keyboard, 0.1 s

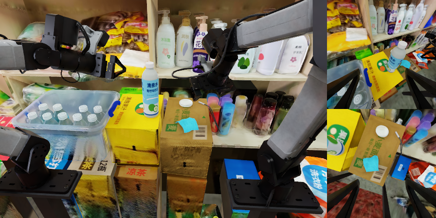R 158 335 617, -12 90 41, 96 0 28, 98. L -174 227 618, 50 41 76, 85 -6 -52, 98. Camera 683, 0 54 84, 100 0 0

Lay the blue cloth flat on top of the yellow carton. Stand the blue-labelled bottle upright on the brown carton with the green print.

R> a13 f18 w3 q1 L> d16 f8 w2 i3 e2 l1
